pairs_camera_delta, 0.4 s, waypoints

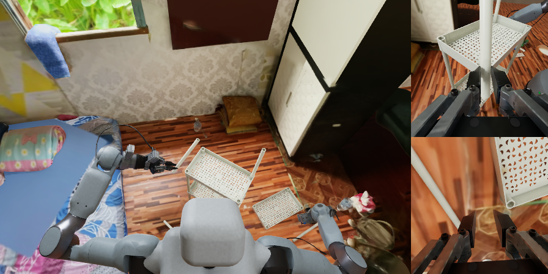R 635 504 1516, 12 35 93, -23 -90 37, 27. L -141 140 1129, 90 17 40, 13 77 -63, 14. Camera 1624, 2 -55 -84

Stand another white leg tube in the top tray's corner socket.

R: position x=+82 y=+47 z=+13 rotation rx=-5.5 ry=+1.7 rz=-17.3 | L: position x=+55 y=-6 z=-14 rotation rx=+5.6 ry=+6.7 rz=+4.6 grip=-14
